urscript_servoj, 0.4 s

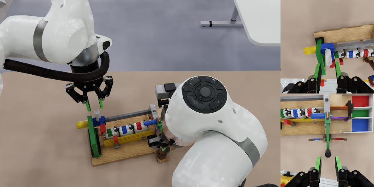R joints 13 -23 36 -137 5 130 37, 333 -39 173, 25 5 -97, 20 -98 0, 34. L joints -29 2 6 -110 -8 104 -29, 477 179 160, -19 -7 -98, 20 -98 3, 34. Camera -13 47 836, 62 -1 -79, -2 -100 0
servoj([0.2311, -0.3958, 0.6299, -2.3832, 0.0879, 2.2756, 0.6434]) # right
rq_move(157) # right
servoj([-0.4977, 0.0276, 0.1111, -1.9183, -0.1348, 1.8098, -0.5017]) # left
rq_move(155) # left

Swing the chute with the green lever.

servoj([0.2068, -0.3388, 0.6529, -2.4007, 0.0565, 2.3384, 0.6657]) # right
rq_move(156) # right
servoj([-0.4995, 0.0400, 0.1074, -1.9680, -0.1390, 1.8729, -0.4982]) # left
